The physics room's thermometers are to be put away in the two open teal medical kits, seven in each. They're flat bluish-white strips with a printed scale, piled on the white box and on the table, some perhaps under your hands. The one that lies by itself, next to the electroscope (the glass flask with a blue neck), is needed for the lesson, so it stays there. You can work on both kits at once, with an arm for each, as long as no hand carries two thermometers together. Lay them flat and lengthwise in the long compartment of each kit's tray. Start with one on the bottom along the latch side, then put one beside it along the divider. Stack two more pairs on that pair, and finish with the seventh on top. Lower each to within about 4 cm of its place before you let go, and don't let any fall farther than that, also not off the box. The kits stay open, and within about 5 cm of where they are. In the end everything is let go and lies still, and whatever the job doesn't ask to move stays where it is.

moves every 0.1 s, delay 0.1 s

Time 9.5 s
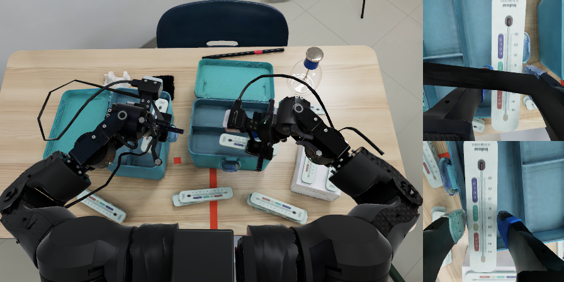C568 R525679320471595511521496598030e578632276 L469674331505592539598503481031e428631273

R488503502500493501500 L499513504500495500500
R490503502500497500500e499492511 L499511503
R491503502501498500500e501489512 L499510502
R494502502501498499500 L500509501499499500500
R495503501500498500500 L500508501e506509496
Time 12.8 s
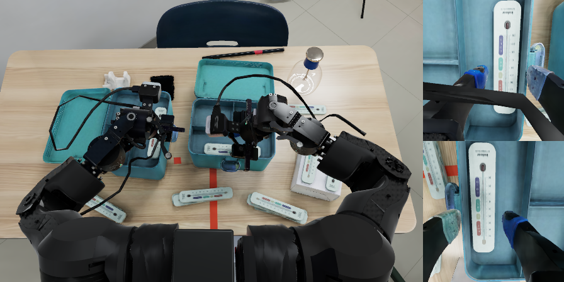C568 R516682321469595506506496600040e575628283 L468684333501592538599503489041e432637272

hold
hold
R505490500500505500500 L505495495500503500500
R509480500500511501500 L509491489500505500500
R513477500501515500514 L511491486500510499514
R513478501501518500514 L510494485500514500514e495500491
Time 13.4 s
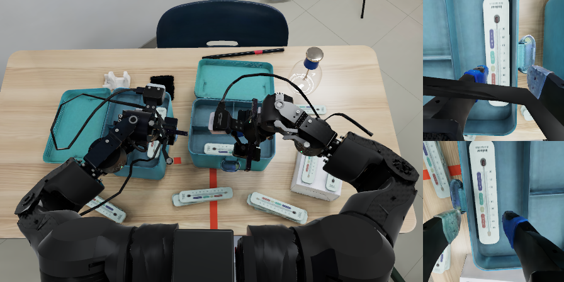C568 R518678320469595508517497599043e577627282 L471681331504592538599503483043e432637272

R514480499501519500508 L509497483500515500508e495500490
R516481499501519500500e515487492 L510499482500514499500
R518484498500518501500e515486490 L510501483500515499500
R521486499501518500500 L511502483499515499500
R522490497500519500500 L510504482499515499500
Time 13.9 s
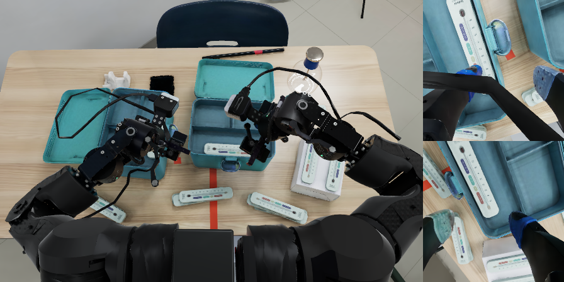C568 R526668320473594519550497587054e584622278 L477680324515592537590503457053e429636268

R522492497500519500500 L511504482500515499500
R524498495499519500500 L510506481499515500500
R524501495499519500500 L511507482499516500500
R524504495500519500500 L511507483499515499500
R523505496500519501500 L511507483499515499500
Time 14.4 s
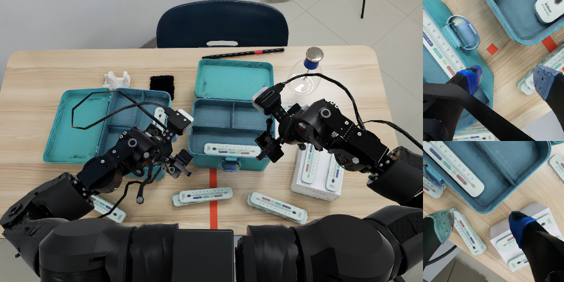C568 R538666320481594528577496564054e590618271 L483682316525592531575502434053e427635266

R523508495499519501500 L510509483499515499500
R523509496499520500500 L510509483500515499500
R522511495499520500500 L509510484500515500500
R522512495499519501500 L510511484500515500500
R522513495499519500500 L510511485500515499500
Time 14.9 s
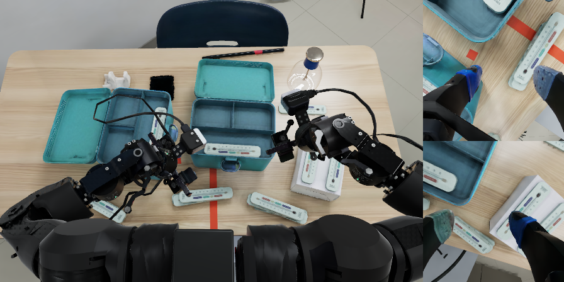C568 R549669319490594534594498533054e593615264 L489685308534591522553501415053e427635265

R522514496499519500500 L510512485499515499500
R521515496499519500500 L509513486499515499500
R522515496499520500500 L510513487500515499500
R521515496499520500500 L510513487500515499500
R522515496499520500500e495521484 L510514487500515499500
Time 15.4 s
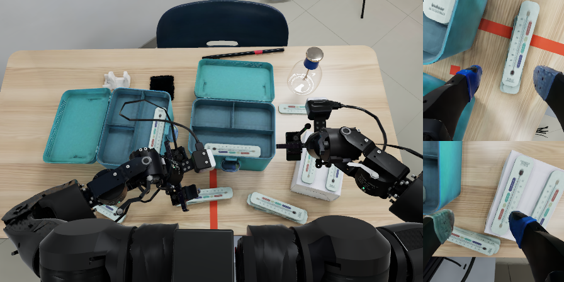C568 R559675318501594535600500499054e594615259 L494691300540591511527500404053e428636266

R520515496499519500500e484545474 L508515490500512499500
R516514496500519503500 L507514493500510500500
R513512495499516503500 L505510496500507500500
R507511496499508502500 L504508499500503499500
R501511498 L501508500
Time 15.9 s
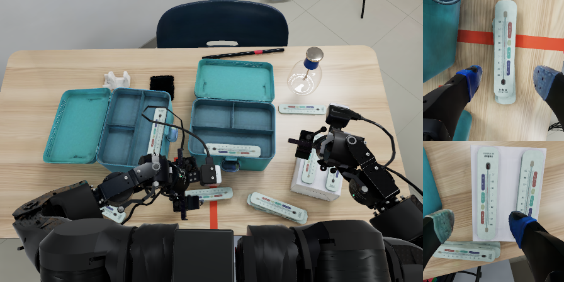C568 R568681317510594534596499473054e588629252 L497697296542591504509500400053e430638267

R500512497e489515493 L500508499
R500511498e487516493 L501507499
R499511497 L501507498
R501510497 L501507498
R501510497 L501508498
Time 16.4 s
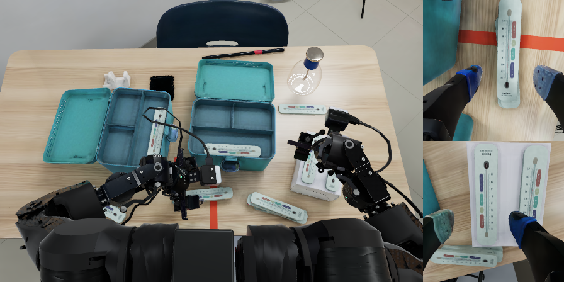C568 R568685317510594534596500471054e584634249 L497700297542591505509501400053e431638267

R500507498e489512495 L501506498
R500505497e490511495 L501503498
R498503497 L501501498
R500503497 L501501498
R501502497 L501501498
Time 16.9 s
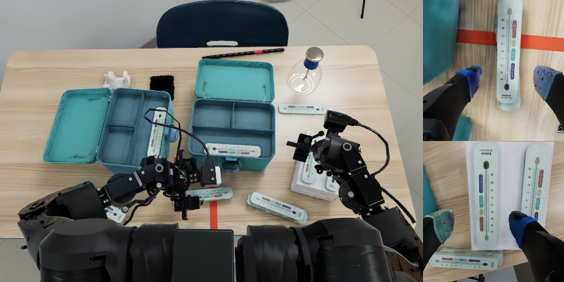C568 R568686317510593534596500471054e582637248 L497702297542591505509501400053e431639267

R501502497 L501501498
R500502498
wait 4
R501508502 L500509499
R502517505 L500518498
R502520506 L500522497
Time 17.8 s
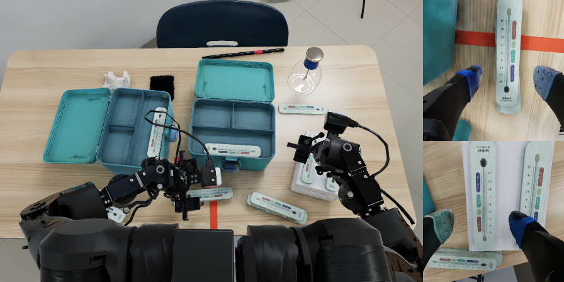C568 R569689317510594533596500470054e581638248 L497704297543590505509501400053e432640267

R500519505e484513501 L501520497
R500514504e485513499 L501515498
R499511502 L501511499
R501505501 L501506500
R502501502
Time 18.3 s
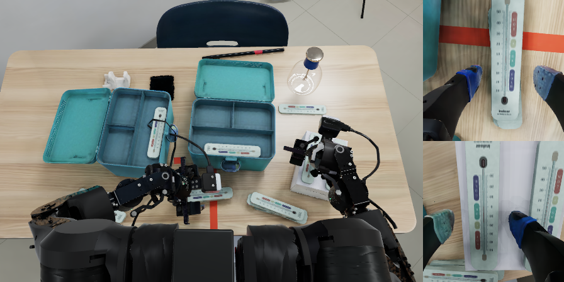C568 R569697318510594532596500471054e576643248 L497712296542590504508500400053e435642266

R500499502501500500464 L500500500500500500465
R501499502501500500464 L500500501500500500465
R500499502501500500478 L500500501500499500478
R500499502501500500489 L500500501500499500489
R500499501500500500489 L500500500500500500489
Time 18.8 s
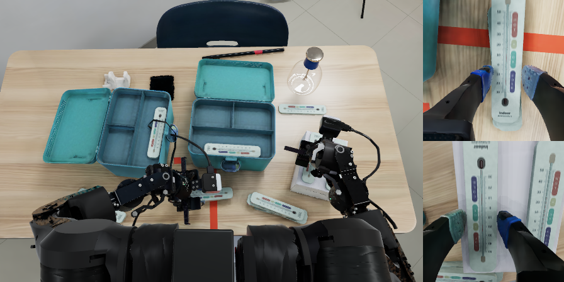C568 R569697318510594533596500471030e576642248 L497712296543590504508500400030e435642266

R500499501500500500489 L500499500500500500489
R497490504500494500490 L499486498500498500490
R493479508500488499490 L498472496500496500490
R492476511501485499490 L497464495500493500490e486494487
R493479511501485499490 L494463496500491501490e487493486
R494486505500488499490 L496471495500492500490
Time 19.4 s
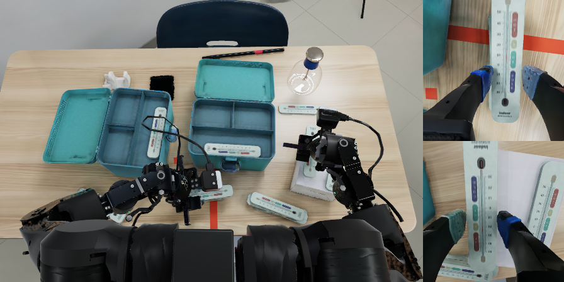C568 R567691321506594534599499485030e578641251 L497702294541591507515500401030e432640264

R494486506501487499490 L495471496500492500490
R492485506500485500490 L492467498500489500490
R493486506500488499490 L494470500500491500490
R492486506500488499490 L491471502500491501490
R489486505500485499490 L490467505500489501490
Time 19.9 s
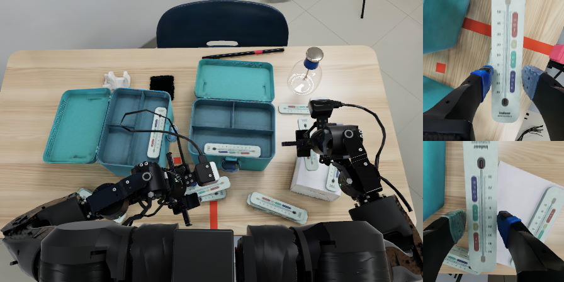C568 R563685323499594534600499508030e581638254 L495687293539591513532500405030e427637261

R493487506501488499490 L491473506501491500490
R490488505500487499490e509489511 L489474510501490500490
R487486505500483499490e510487514 L485471513500487501490
R492489504500488499490 L489478512502492501490
R490491504500488499490 L488482515502492501490
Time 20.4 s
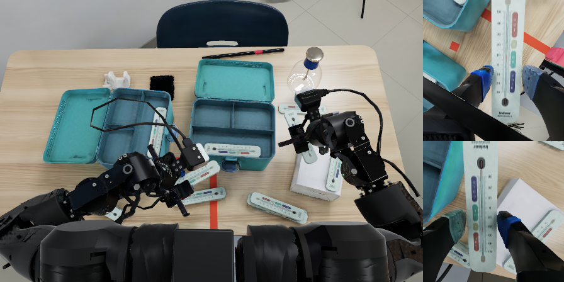C568 R557678326491594533595498532030e583634259 L489674296535592519550499413030e424633261

R484490504500483499490 L482481518500487501490
R480489506500481499490 L479481526502484501490e490483508
R479491505500481499490e502491517 L478486527502485502490e491482509
R477494503500481500490e502490517 L478493528502485502490
R479497502500481498490 L477497529501484502490
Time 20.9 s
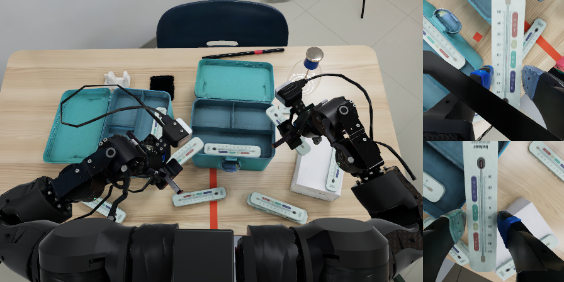C568 R548674328482594529581498559030e583632265 L481667305529592526568499427030e421628264

R481499502500482498490 L480501526501484501490
R478501502500481499490 L481503526501484501490
R478503502500481499490e496495517 L482507523500484501490e500495506
R478504501499481499490e496493518 L483508524501484501490e500496508
R479505500499481498490 L485510521501485502490
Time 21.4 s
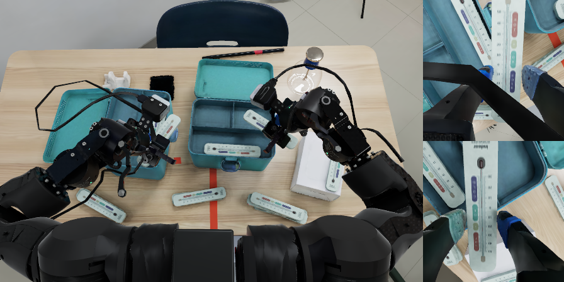C568 R537674328476594522557496582030e581631272 L471669318519592533586501450030e421627266

R478507500500481499490 L485511521501485501490
R478508501500481499490 L489513518500486500490
R480508502500481499490e492493518 L488514517500484501490
R480508502500482499507e494490519 L490515515500485501507
R486509501500484498500 L493514512500488500500
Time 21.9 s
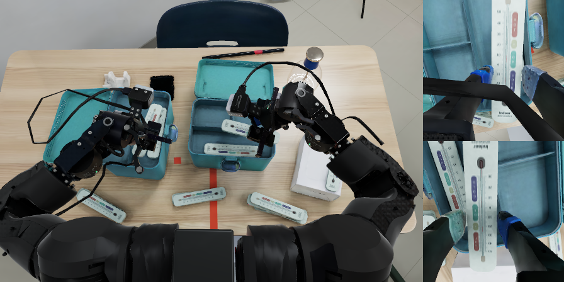C568 R526678328470595512526496596030e576630280 L464676326507593536597503476030e423629268

R489507500500488499500 L496510508500491500500
R491506502500494499500 L497508506501496500500
R492505503e497492510 L497508505
R492504502500498500500e499490510 L496508503500499500500
R496504502500498499500 L497506503
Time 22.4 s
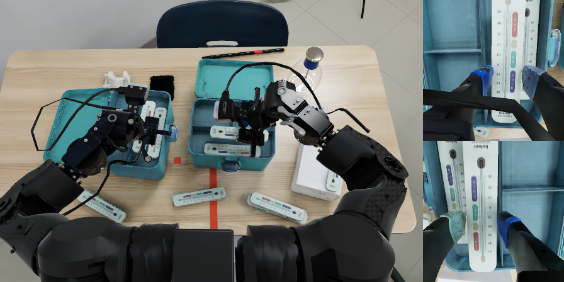C568 R520681328469595507511496599030e573629285 L461681330502593538599503487030e426632269

R496504501500498499500 L498505503500499500500
R493504501 L498506503e506508498
R494503502501498499500 L498506503500499500500e507509497
R496502501e498495506 L499505501
Re500494505 L500502499
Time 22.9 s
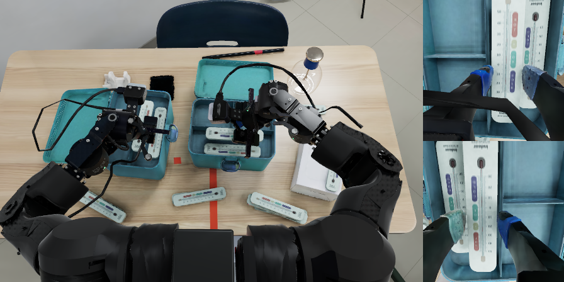C568 R517683328470595506508496600030e571628287 L460683332502593538599503488030e427634268

R502500502
R502500501
hold
hold
L499502500499499500500
L498505498
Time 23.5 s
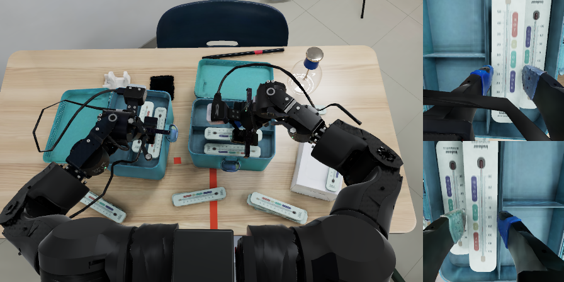C568 R517683329470595507507495600030e571627288 L460684332502593537599503489030e428634268

L498504499
hold
R500500500500500500514 L500500501500500500514
R500500500500500500510 L500500501500500500510
R500500500500500500505 L500500501500500500505
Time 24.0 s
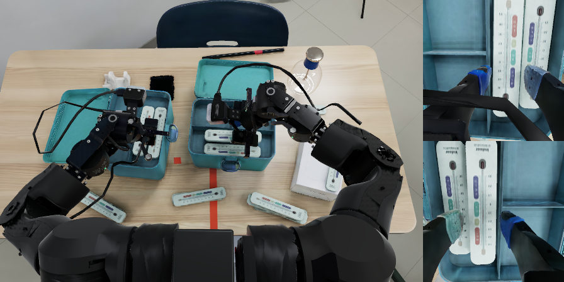C568 R517683329470595507507495600038e571627288 L459685331501593536599503489038e428635268

hold
hold
hold
R505492499500504501500 L505494495500502500500
R510483498500508501500 L509487491500504500500
R519481497500514500514 L512485488501510499515
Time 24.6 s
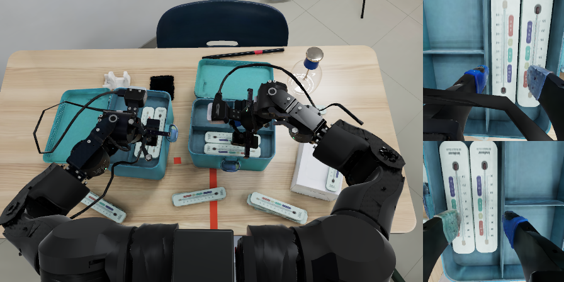C568 R518682328470595506510497599041e573626287 L460684330502593536599502487040e427634268

R522483496501518500514 L511486487501513500515
R525488494501519500508 L512489485500514500508
R525491491500519501500 L514492482500515500500
R527493491500519500500 L514495481500515500500
R528494491500519500500 L515498480499515499500
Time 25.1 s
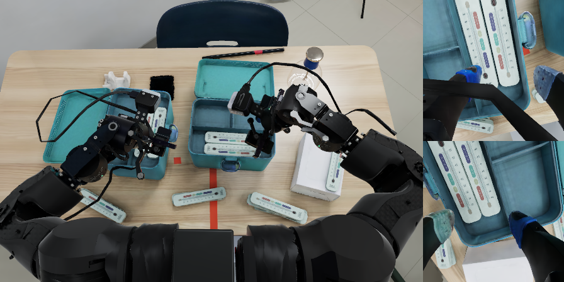C568 R529674326473595517542495591054e582622280 L468678324512592537594502465054e425632266

R527496491499519501500 L515500480499514499500
R528497491500520501500 L515502481500514499500
R528498492500520500500 L515504481500515500500
R527498491500519500500 L515506481500515500500
R527499491500519501500 L515507482500515500500
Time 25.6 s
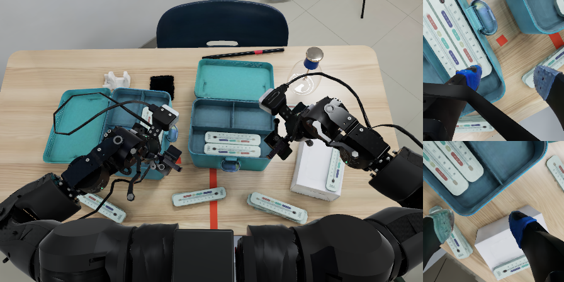C568 R543672323480594526572496570054e590618270 L476678316522592532581501441054e423631264

R528500491500519501500 L514509482500515500500
R529501491500520500500 L515510483500515499500
R528501491500520500500 L515511482500514499500
R528503491499519500500 L514513483500514499500
R528504491500519500500 L515514483499515499500
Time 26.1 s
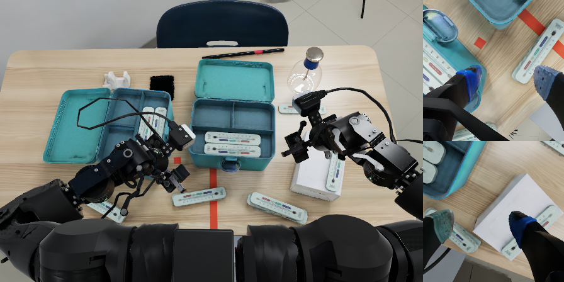C568 R557672320488594532592498540054e595611261 L484683308531592526562501422054e424632263

R529505491500520500500 L514515485499515499500
R529505490499519500500 L513516486500514499500
R528507491499519500500 L511517486500514500500
R529508492500520499500 L512517486500514499500
R529510491500520499500 L511518488500514499500
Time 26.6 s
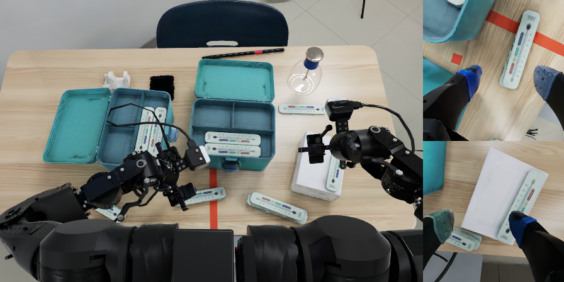C568 R570674316498594535600500506054e597606255 L491690301538591517539500408054e426635264

R528512491499520500500 L510519488500514500500
R525514491499518500500 L508519490500512500500
R522512495500517500500 L507516493500509499500
R518511495500515501500 L504513496500506500500
R510511497500508500500 L502510498
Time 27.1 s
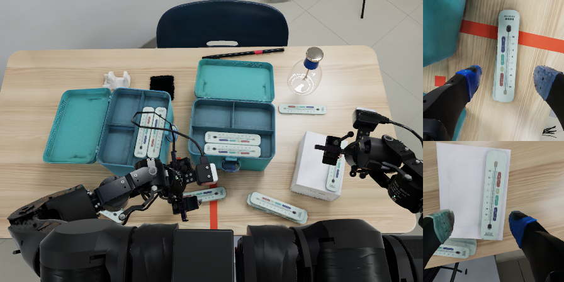C568 R582679313509594533597499476054e597607251 L495699296542590508519500402054e429637265

R504511499 L501509499
R500511499 L501508500
R501509499e495518493 L500507499e504505495
R500508500e494519492 L500506499e503505494
R500508500 L500506499
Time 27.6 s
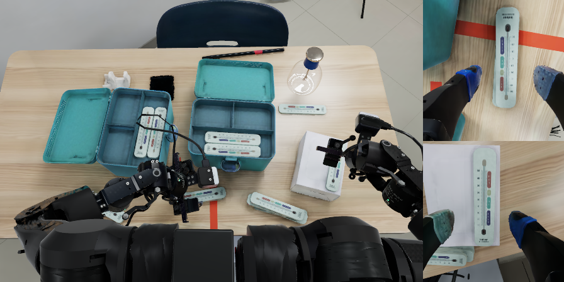C568 R584684313511594533596499471054e595614249 L495703296542591507517500401054e430639265

R500509499 L501506499
R501506498 L501504499
R500503499e496510494 L500502499
Re496509495
hold
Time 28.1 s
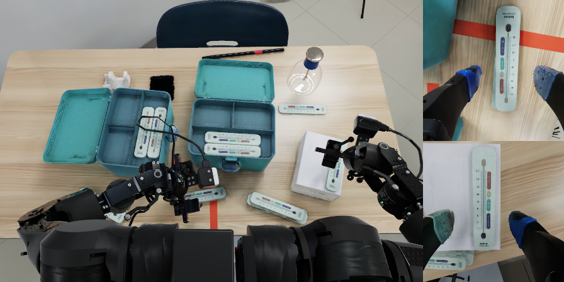C568 R584686313511594533596499471054e594618247 L495704296542591508517500402054e431640264

R501501498
R501501498
hold
hold
hold
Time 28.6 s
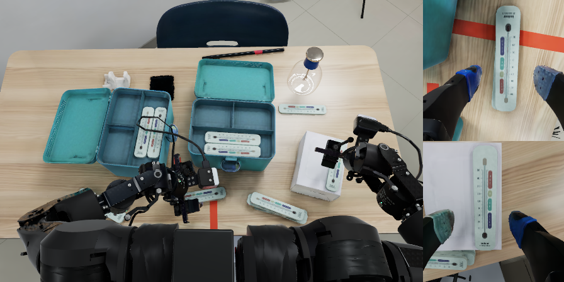C568 R584686313511594533596499470054e593619247 L495704296542591508517500401054e431640264

hold
hold
R500509500 L501508499
R500517500500501500500 L501517498
R499520500 L501520496
R499518502e490519498 L502519496
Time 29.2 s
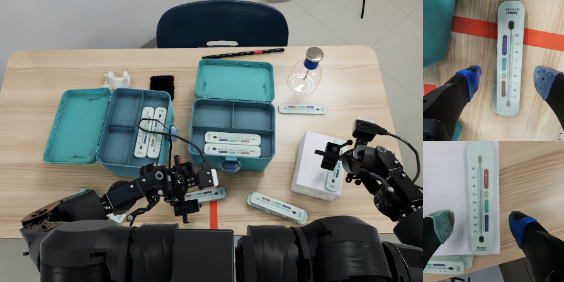C568 R585691312511594532595499470054e592622247 L495709296542591508518501402054e432641264

R499514503e491517498 L502514498
R497511501 L502511499
R500504503 L502505499
R500500503 L502502499
R499499504502500500464 L502500499500499499464
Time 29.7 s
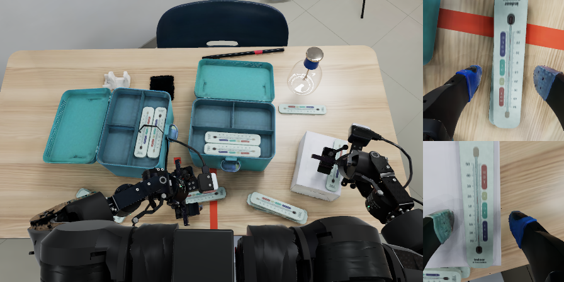C568 R585696312511594531595499469054e589627246 L495714296541591508518501402054e434643264

R499499504502500500464 L502499499500499499464
R499499502501500501478 L501500499500500500477
R499499502500500501489 L501499501500500500489
R500500501500500500489 L501499501500500500489
R500499501501500500489 L501499500500500500489
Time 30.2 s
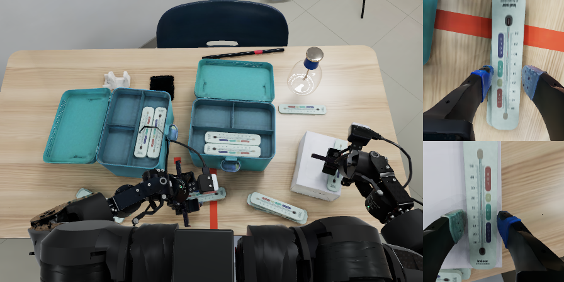C568 R585696313511594532595499469030e589627246 L495714295542590508518500402030e434643263

R493490502500495500490 L499489498500497500490
R487481502500490500490 L498478496500494500490
R482477503500485499490 L496471495500490500490e488495485
R482479502499482499490 L493471495499487501490e489495483
R480481502499480499490 L495472494499486500490
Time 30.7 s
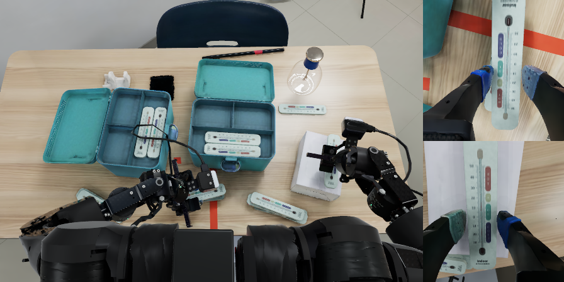C568 R579690314506594534599500484030e591624247 L495706295540591513528501404030e432641260

R481481504500480499490 L495472495499487500490
R479482504500480499490 L493471497499487500490
R479484504500480498490 L493471500500486500490
R477486503500480499490 L492472502500487501490
R477487503500480499490 L492472503499487501490
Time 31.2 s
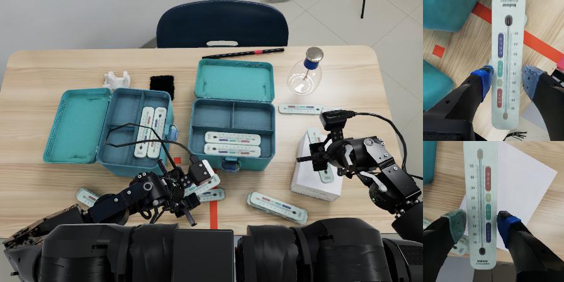C568 R568682315496594533598498519030e593620250 L492692294535591522552501415030e428639256

R476488504500480499490 L491472508500487500490
R475490504500481499490 L491473511500487500490
R473492504500481500490 L489475515501486501490
R472493503499480500490 L489476519502487500490
R473495504500480499490 L489480522501487500490
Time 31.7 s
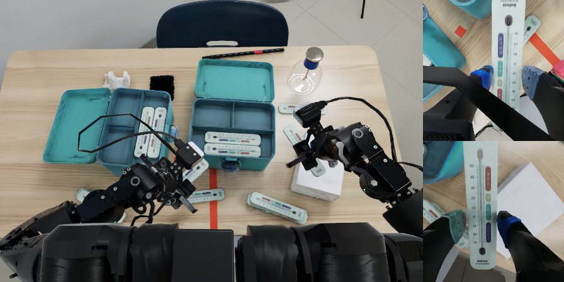C568 R557677316487595529586496551030e592623255 L487679298527592528572500430030e427638257

R473496505500480499490 L487483525501486501490
R472498503499480500490 L487487528501486500490e498493517
R472498504500481500490 L488491528501487500490e498492518
R474500504500481499490 L485495530502487502490
R474501504500481499490 L485498530501486501490
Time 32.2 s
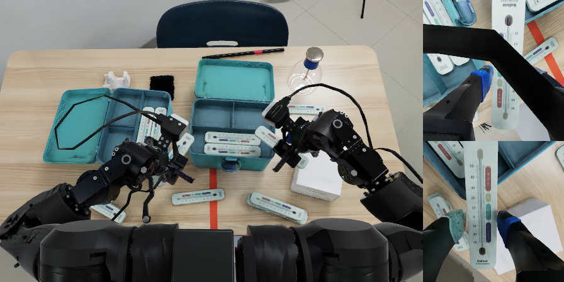C568 R543675318479595522563496578030e587628263 L481673310519592534586501449030e427636263

R474503504500481499490 L487502528500486501490
R474504504499481499490e491499523 L488503529500486500490
R475505504499481499490e492496525 L489506528501486500490e506500513
R476506504500481498490 L489508528501485500490e507500512
R476507502499482499508 L490510523500488501507
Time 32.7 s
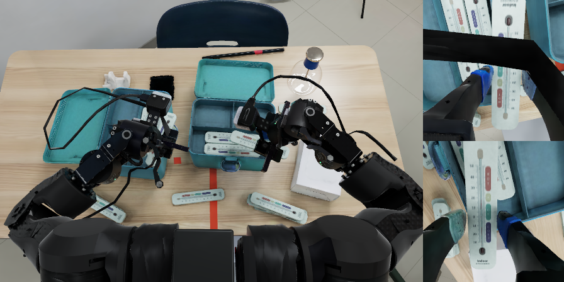C568 R530677319475596514533495594030e581630273 L473676323508592537596503473030e429637268

R480506502499485499500 L492510520501490500500
R486505503500488499500e494492517 L494509516501491500500
R488505502500492499500e497489516 L496508511500495500500
R491505502500496499500 L498505509
R492505501499498499500 L498504507
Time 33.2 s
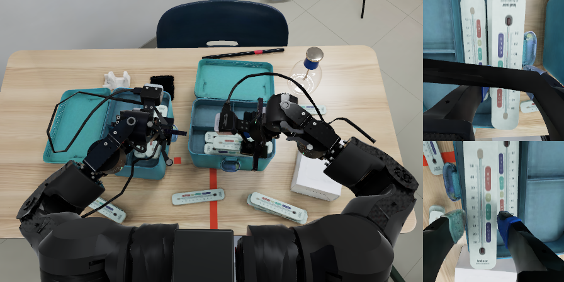C568 R522680320474596508512495599030e577629281 L469681330502593537599503488030e433638271

R492504501500498500500 L498503506501499500500
R494503502e499492509 L498503505
R493503501500498500500e499491509 L498503505
R495503501 L498504505
R496503501 L499503504
